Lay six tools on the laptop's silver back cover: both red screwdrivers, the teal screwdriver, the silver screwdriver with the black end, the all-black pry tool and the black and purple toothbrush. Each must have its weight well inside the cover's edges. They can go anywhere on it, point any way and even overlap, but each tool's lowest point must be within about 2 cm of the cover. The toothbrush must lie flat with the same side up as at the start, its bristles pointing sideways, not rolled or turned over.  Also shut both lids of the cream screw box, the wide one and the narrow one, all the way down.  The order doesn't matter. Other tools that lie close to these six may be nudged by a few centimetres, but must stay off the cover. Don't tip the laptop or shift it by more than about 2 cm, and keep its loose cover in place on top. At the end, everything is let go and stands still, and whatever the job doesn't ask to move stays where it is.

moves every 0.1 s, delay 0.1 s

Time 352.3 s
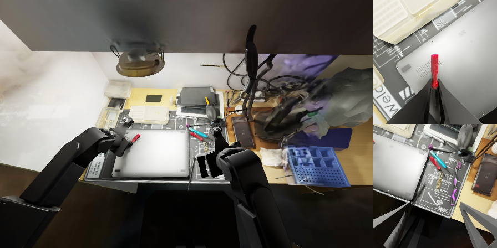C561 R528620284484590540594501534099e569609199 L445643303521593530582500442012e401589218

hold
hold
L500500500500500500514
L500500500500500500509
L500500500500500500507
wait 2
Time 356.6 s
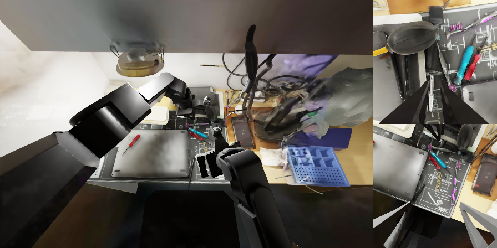C561 R528620284484590540594501534099e569609199 L513643338537593494485499401020e446574292

L499501505
L499498506
L500496506
L500496506
L500496506
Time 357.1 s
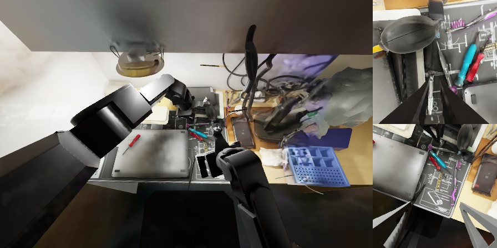C561 R528620284484590540594501534099e569609199 L513645337536593494486499401020e447574292

L500495506
L500496505
L500498502
hold
hold
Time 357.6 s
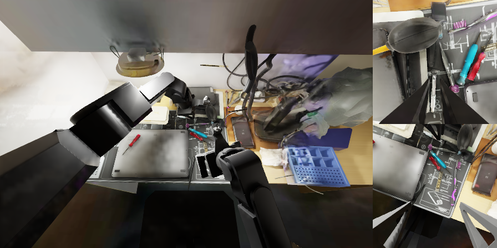C561 R528620284484590540594501534099e569609199 L513643339536593495486500401020e447573293

L500503499
L499505499
L498507498
L498508497
L499508496
L499508496
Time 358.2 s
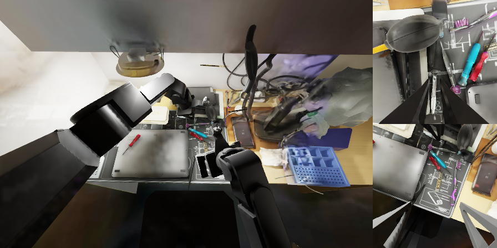C561 R528620284484590540594501534099e569609199 L513645339537593496486501401020e447573293

L499509495
L499509495
L500509495
L500509496
L500507496
